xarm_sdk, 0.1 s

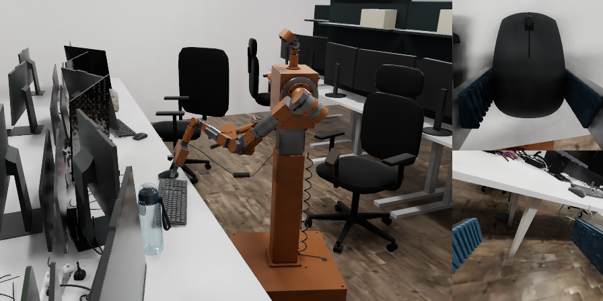R 390 -393 58, 93 0 -36, 13 -94 31, 88. L 598 -14 26, 41 7 -91, 14 -99 -1, 60. Base. Camera 410 1973 867, -4 -94 -34, -100 5 0
right.set_servo_cartesian([389.9, -392.9, 58.2, 138.6, -61.5, 45.3])
right.set_gripper_position(850)
left.set_servo_cartesian([598.2, -13.5, 26.1, -179.1, -24.5, 7.8])
left.set_gripper_position(584)
base.move(0.0, 0.0, 0.0)

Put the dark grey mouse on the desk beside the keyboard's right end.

right.set_servo_cartesian([389.8, -393.0, 58.2, 138.8, -61.6, 45.1])
left.set_gripper_position(425)
base.move(-0.2, 0.1, 0.0)
